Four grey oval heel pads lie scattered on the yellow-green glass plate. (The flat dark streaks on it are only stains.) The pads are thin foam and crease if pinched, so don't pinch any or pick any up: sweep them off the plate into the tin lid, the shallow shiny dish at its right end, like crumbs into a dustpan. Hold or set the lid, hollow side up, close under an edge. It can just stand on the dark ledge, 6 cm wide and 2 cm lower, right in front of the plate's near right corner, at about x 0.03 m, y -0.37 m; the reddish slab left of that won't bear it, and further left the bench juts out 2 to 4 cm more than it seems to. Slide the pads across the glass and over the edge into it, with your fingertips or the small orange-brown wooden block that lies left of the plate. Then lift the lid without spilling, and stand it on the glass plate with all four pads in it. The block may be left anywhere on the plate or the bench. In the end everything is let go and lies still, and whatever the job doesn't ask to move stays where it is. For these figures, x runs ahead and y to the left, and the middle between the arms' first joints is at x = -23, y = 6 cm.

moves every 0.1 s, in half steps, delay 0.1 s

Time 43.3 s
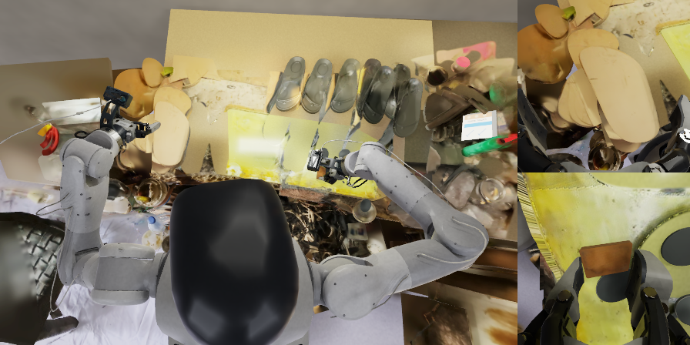C573 R565783338460590516537499593043e620691263 L414723365525557578594504467126e381732254

R572502494500540500490e516526435
R565500489500538500490
R557500487500538500490
R549498490500538500490
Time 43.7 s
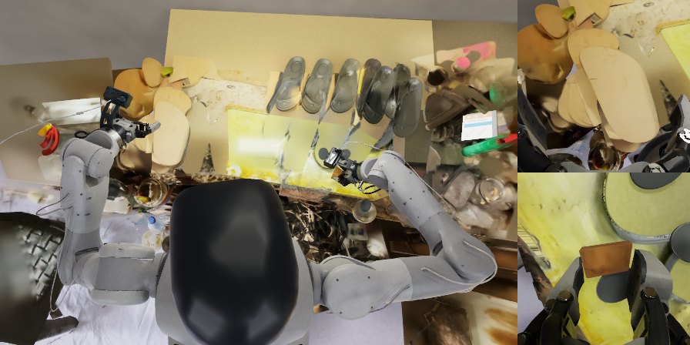C573 R580784337467591527562499579043e623695251 L414723365525557578594504467126e381732254

R541498489500536500490
R537498488500536500490
R530498487500536502490
R528498485500538502490
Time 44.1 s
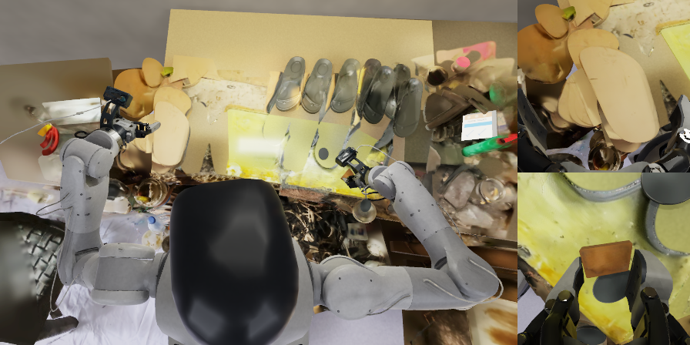C573 R588784335476591535581499559043e623697242 L414723365525557578594504467126e381732254

R526498484500538500490
R523498482500536500490
R523498480500536502490
R523498478500536502490
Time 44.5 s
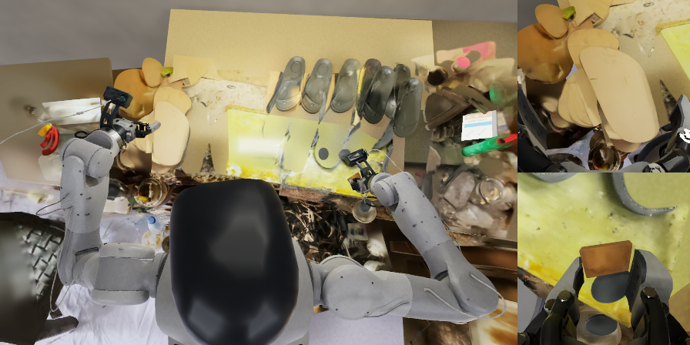C573 R595784332486590540594499535043e623699234 L414723365525557578594504467126e381732254

R522498472500536500490e496498466
R521498468500536500490e494494464
R519500452498520500490
R516500449498506502490
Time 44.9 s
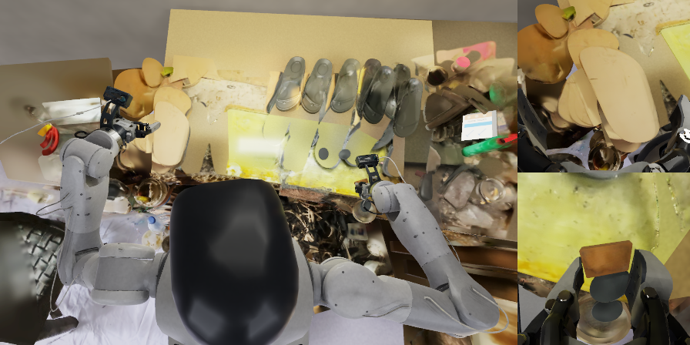C573 R600783325496590542599499513043e621700226 L414723365525557578594504467126e381732254

R512500460
R509500466
R507500470
R508500472
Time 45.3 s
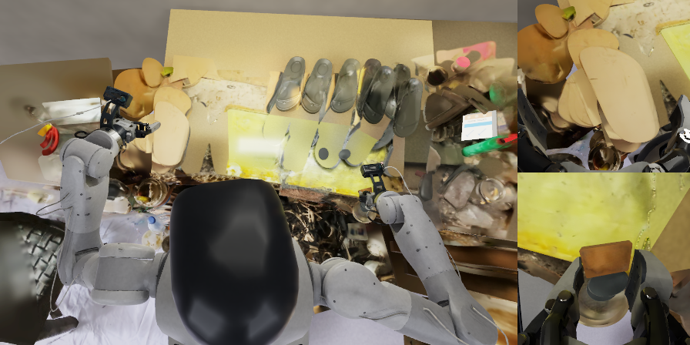C573 R603784318495590542599500512043e619700218 L414723365525557578594504467126e381732254

R506500477
R503500481
R504500485
R502500489
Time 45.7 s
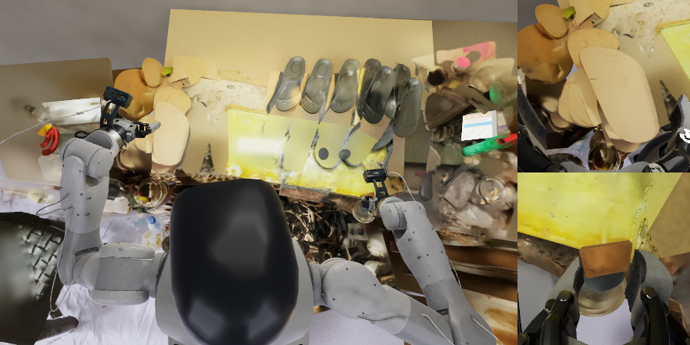C573 R604784314495590542599500512043e617700213 L414723365525557578594504467126e381732254

R500492490
R498486490
R499488496e499490494
R498496498e502490500
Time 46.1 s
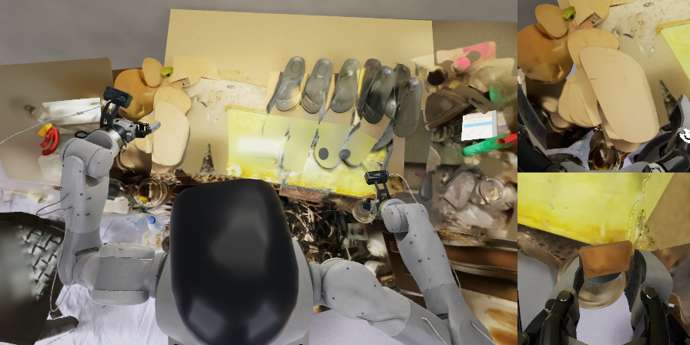C573 R605782313495591542599500512043e616700212 L414723365525557578594504467126e381732254

hold
hold
hold
hold
hold
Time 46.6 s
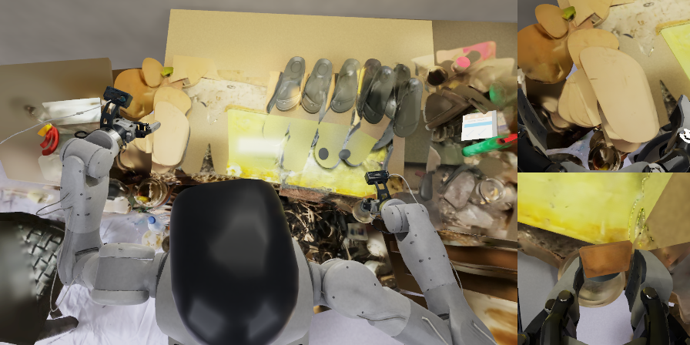C573 R604782313495591542599500512043e617699212 L414723365525557578594504467126e381732254

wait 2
R494484513
R488470528500498500490
R479472554
R473486567502496500490
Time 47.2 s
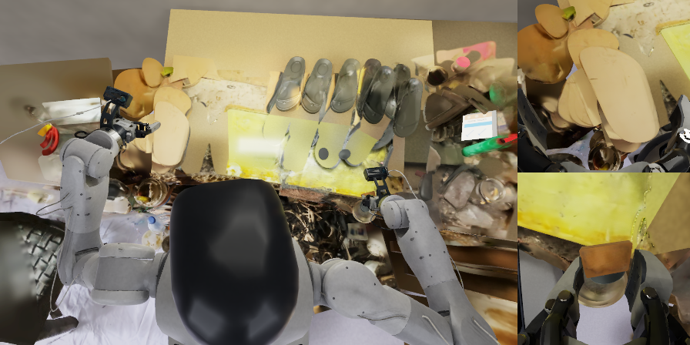C573 R602778318495591542599500512043e619699219 L414723365525557578594504467126e381732254

R464496589502494498490
R457502608500494498490
R451502620500494500490
R455502621500494498490
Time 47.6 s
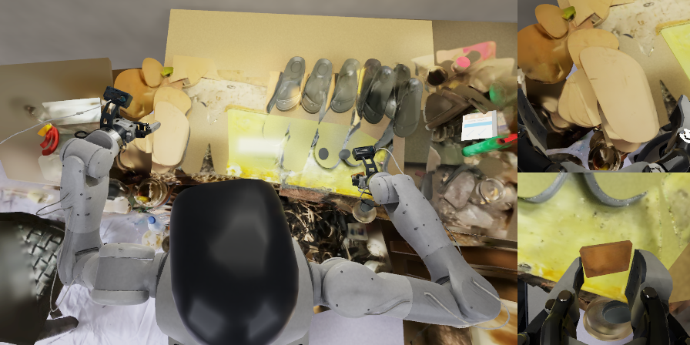C573 R592778339493590542599500516043e622697241 L414723365525557578594504467126e381732254

R456502617
R458502614500496498490
R465510597e472514598
R473514583502496500490e470524576
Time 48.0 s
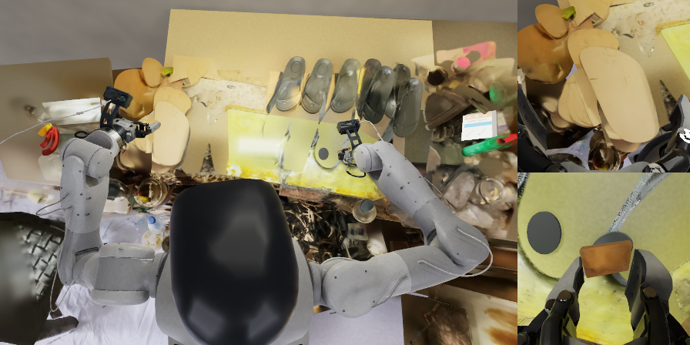C573 R583778361493590542598499520043e619695265 L414723365525557578594504467126e381732254

R480522554
R488520538
R497512519
R501504508
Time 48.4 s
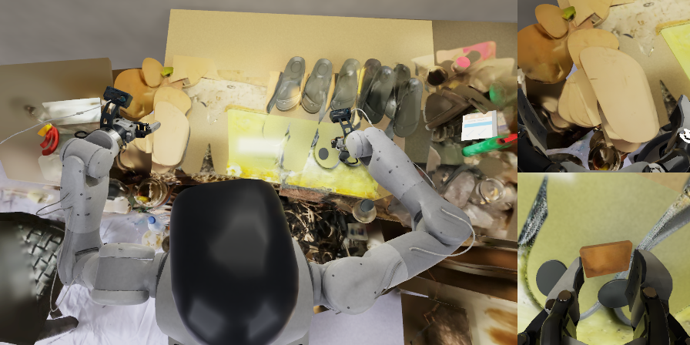C573 R579781370491590542598499521043e615697274 L414723365525557578594504467126e381732254

R504500501
hold
hold
R504508497500498500490
R503516491500496500490
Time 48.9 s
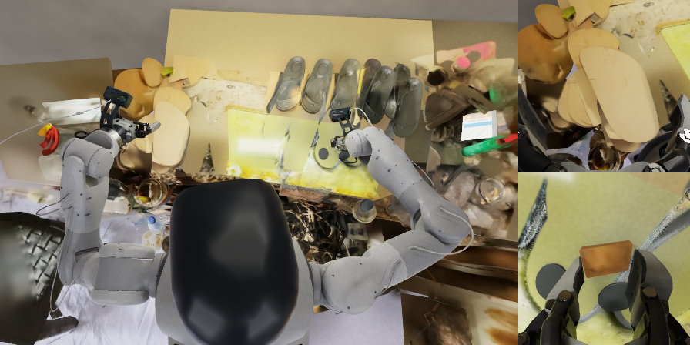C573 R579782370491590542598500522043e615698274 L414723365525557578594504467126e381732254

R509514482
R512508476
R520504460
R527502443
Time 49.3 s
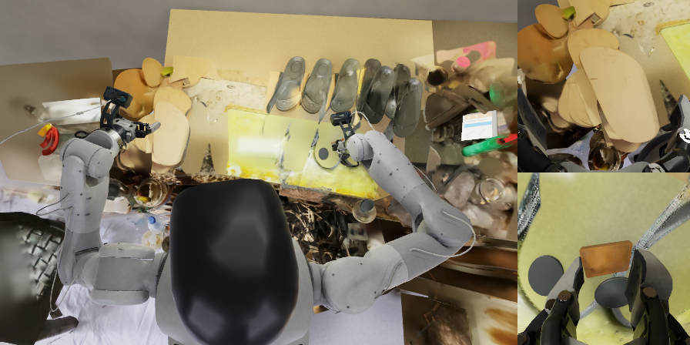C573 R581783365491590542597500523043e617698270 L414723365525557578594504467126e381732254

R532502436
R528500437
R528500437
R528500437
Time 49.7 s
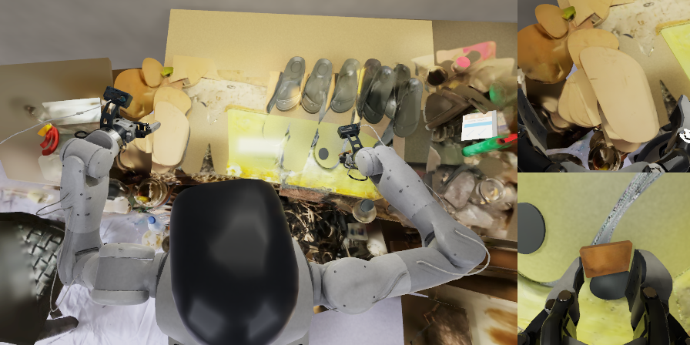C573 R588784352491590542597499523043e621697257 L414723365525557578594504467126e381732254

R530500438498510500490
R532500438498518500490
R530500436500522500490
R528500435500524500490
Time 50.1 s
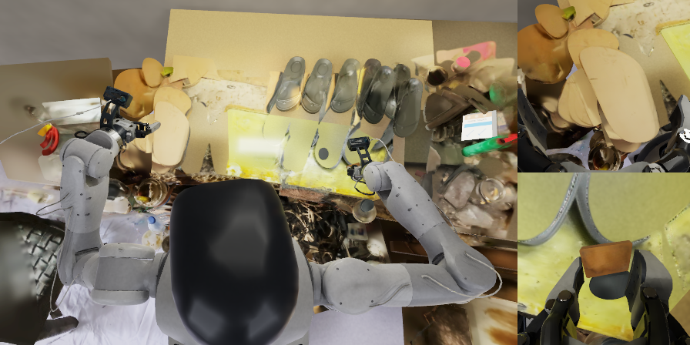C573 R595783340496590543599499511043e623697244 L414723365525557578594504467126e381732254

R521502432500524500490
R519502432500524500490
R515504433498514500490
R510502440e494478448
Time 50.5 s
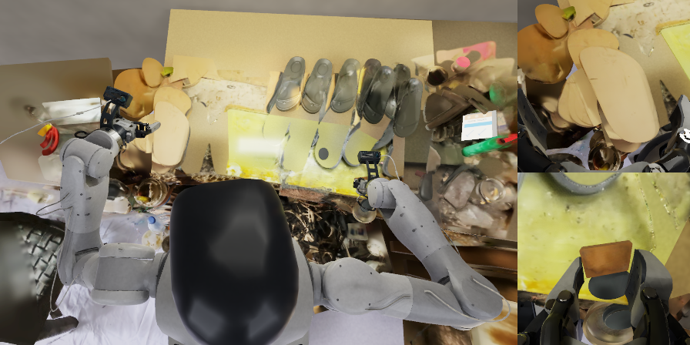C573 R600783327502590543600499496043e622696231 L414723365525557578594504467126e381732254

R505502455e494478464
R504502463
R505502469
R505500471
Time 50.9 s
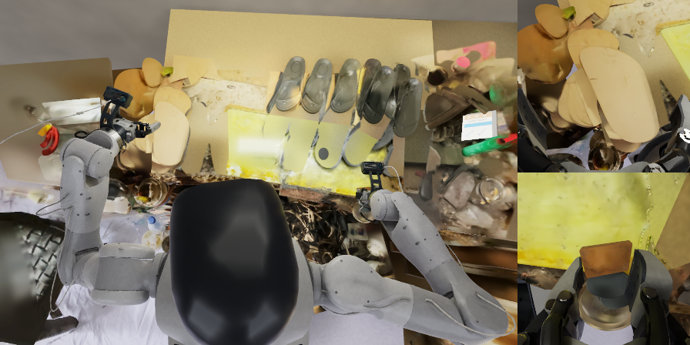C573 R601783319502590543600499496043e621693224 L414723365525557578594504467126e381732254

R502502475
R501502480
R501502482
R502502486
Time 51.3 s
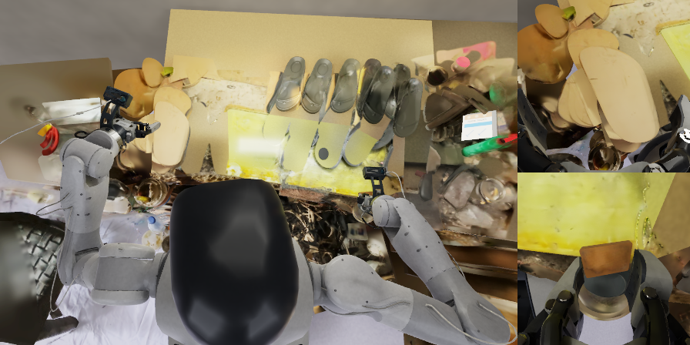C573 R602783315502590543600499496043e620692220 L414723365525557578594504467126e381732254

R500496490
R500488490
R499490494
R500494500
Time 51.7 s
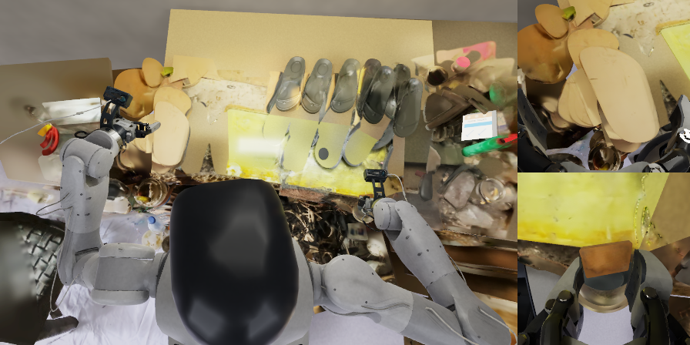C573 R602782314502591542600499496043e619691218 L414723365525557578594504467126e381732254

hold
hold
R490484512500494500490
R479470522500488500490
R466472540502480500490
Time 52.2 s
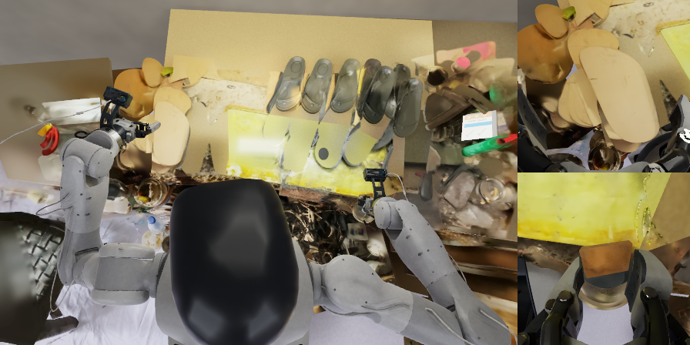C573 R600779315501591542600500500043e620692220 L414723365525557578594504467126e381732254

R457484550502478500490
R442494566502472500490
R428498581502466500490
R420500590500464500490
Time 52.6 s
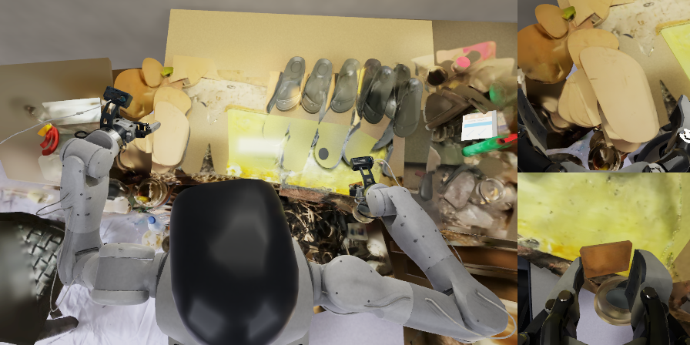C573 R588778328492591542598500520043e622695233 L414723365525557578594504467126e381732254

R418500595500464500490
R419498596502462500490
R419498596502462498490
R424500592502464498490
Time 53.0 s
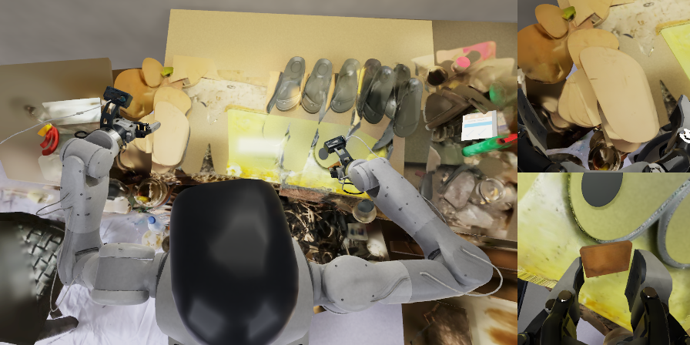C573 R572778344482591538590500543043e622699254 L414723365525557578594504467126e381732254

R427500587502466500490e464530599
R443506572500472500490e463532581
R449516559500478500490
R468520542500484498490
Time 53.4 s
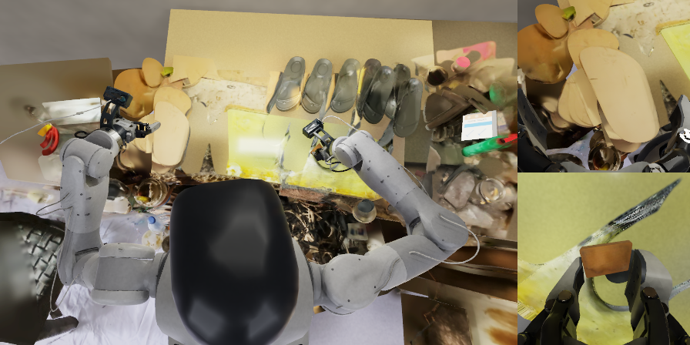C573 R556779361473590533576499565043e615704274 L414723365525557578594504467126e381732254

R477518530500488500490
R492514515
R500510502
R504506499
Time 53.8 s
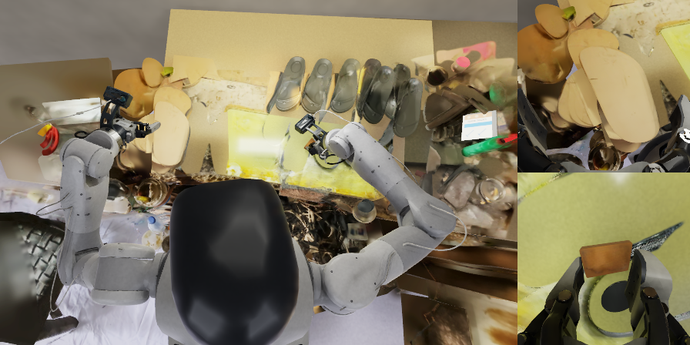C573 R553781365471590532573499569043e611705279 L414723365525557578594504467126e381732254

R502504500
R502504500
R502504498
hold
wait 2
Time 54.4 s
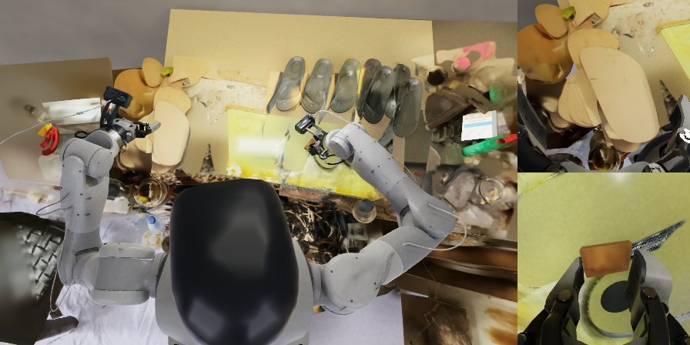C573 R553781365471590532573499569043e611705279 L414723365525557578594504467126e381732254

hold
R503508495
R505516493500498500490
R510512488
R518504485
R535500476
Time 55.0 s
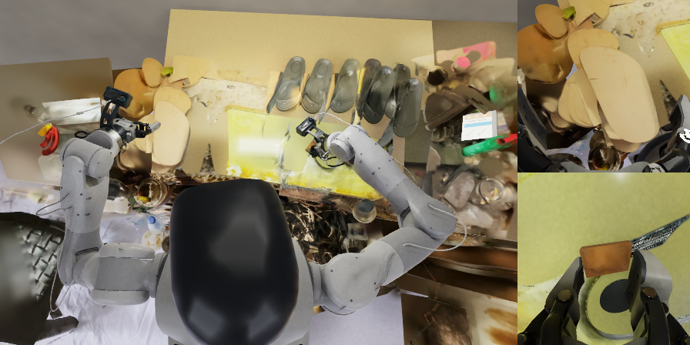C573 R556783363471590532572499569043e613705276 L414723365525557578594504467126e381732254

R547500466
R555502463498502500490
R555500463498504500490
R555500463500514500490
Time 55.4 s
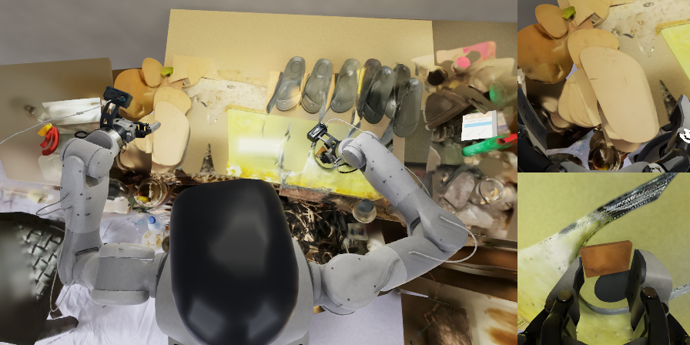C573 R566783357471591531573499568043e617703268 L414723365525557578594504467126e381732254

R555500465500524500490
R550500461500526500490
R548500460500528500490
R547500456498528500490
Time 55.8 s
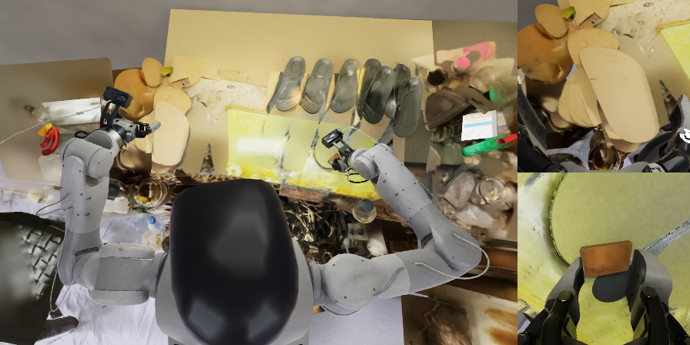C573 R578783350479590537585498553043e621701257 L414723365525557578594504467126e381732254

R545500452498528502490
R543500450500528502490
R540502447500528500490
R538502445498526500490
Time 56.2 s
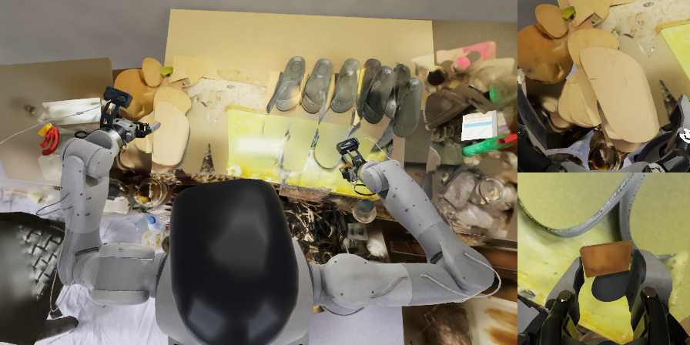C573 R588783340487590541594499534043e623698245 L414723365525557578594504467126e381732254

R535500444498526500490
R531500442500526500490
R527500441500524502490
R522502438498514502490
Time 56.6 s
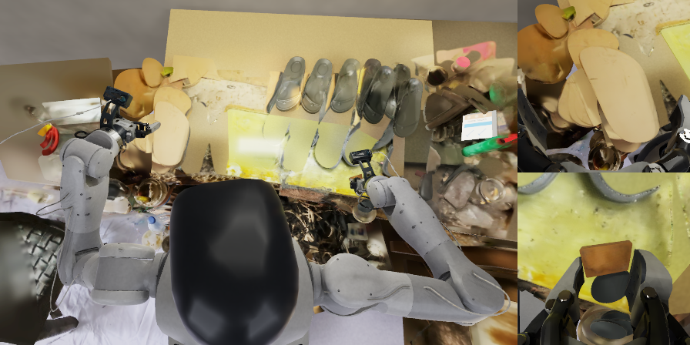C573 R596783329494590543599499515043e623693234 L414723365525557578594504467126e381732254

R522500436e492458451
R520500434e490452453
R522500434
R511494458
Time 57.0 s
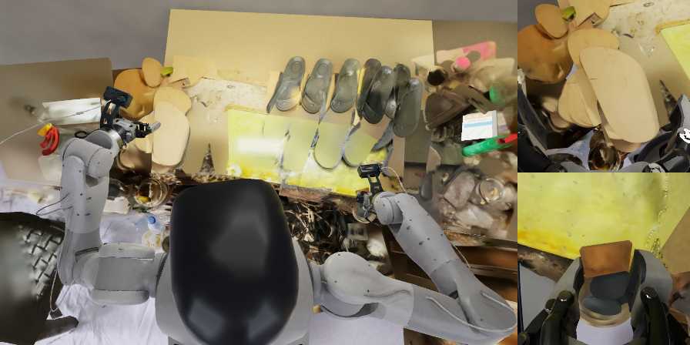C573 R601783316495590542599499513043e621687224 L414723365525557578594504467126e381732254

R503488481
R497482517
R499480541
R500484536
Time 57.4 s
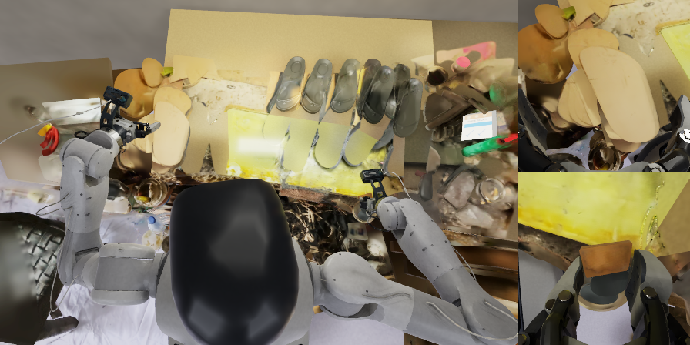C573 R601781317495591541599500513043e621685222 L414723365525557578594504467126e381732254

R503494532
R503502532
R501502532
R500500526
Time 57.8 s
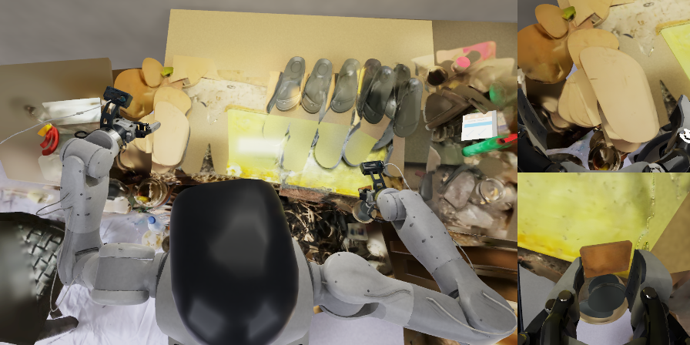C573 R601781322495591542599500513043e622688227 L414723365525557578594504467126e381732254

R501502520
R501504516
R500504514
R500506514
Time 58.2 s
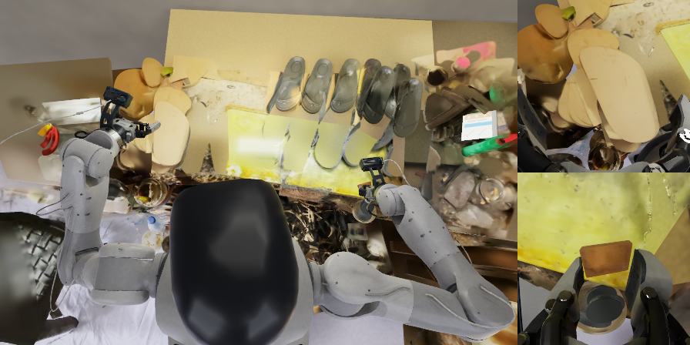C573 R601782325495591542599500513043e622690230 L414723365525557578594504467126e381732254

R500506514
R502506512
R501504506
hold
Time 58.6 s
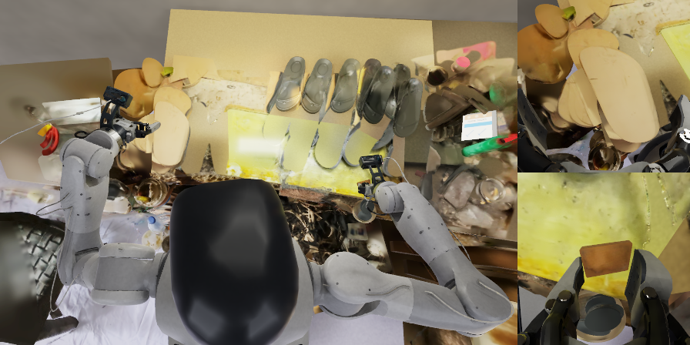C573 R602783327495591542599500513043e623691232 L414723365525557578594504467126e381732254

hold
hold
R500500500500500500528
R500500500500500500528
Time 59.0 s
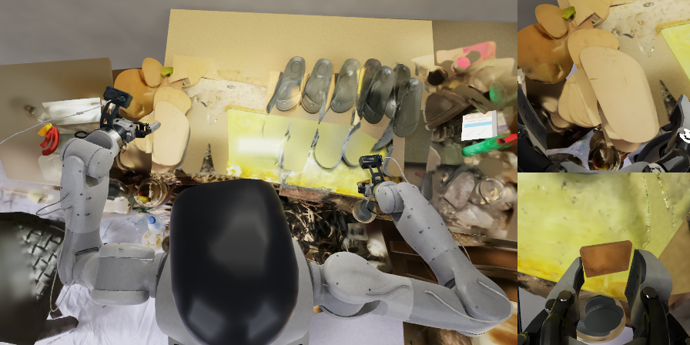C573 R602784327495591542599500513049e623691232 L414723365525557578594504467126e381732254

R500500500500500500521
hold
hold
hold
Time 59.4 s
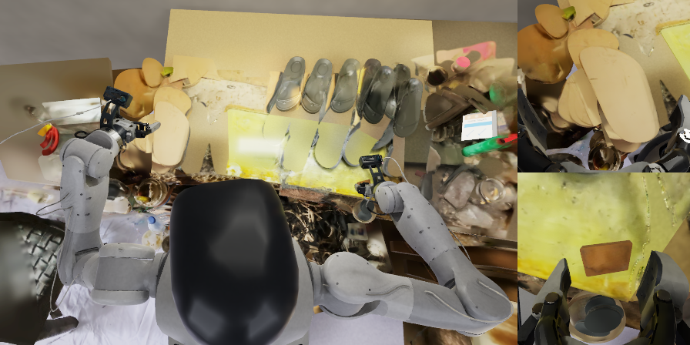C573 R602784327495591542599500513070e623690231 L414723365525557578594504467126e381732254

hold
R500480500500500500507
R500462498500500500507
R498460486500504500514
R497472468500506500510
R496488438496508499522
